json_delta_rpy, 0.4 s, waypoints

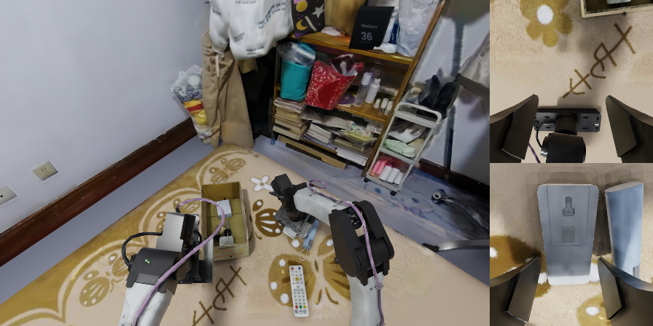R 389 -108 28, 28 -28 -92, -66 -75 2, 71. L 172 212 189, 46 1 -89, 0 -100 -1, 86. Camera -91 64 866, 70 0 -72, -1 -100 -1

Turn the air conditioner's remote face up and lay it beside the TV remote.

{"right": {"position": {"x": 1.9, "y": 1.3, "z": 1.8}, "rotation": {"roll": -0.3, "pitch": 0.3, "yaw": 0.5}, "grip": 0.82}, "left": {"position": {"x": -0.1, "y": 0.0, "z": 0.0}, "rotation": {"roll": 0.0, "pitch": 0.1, "yaw": -0.1}, "grip": 1.00}}
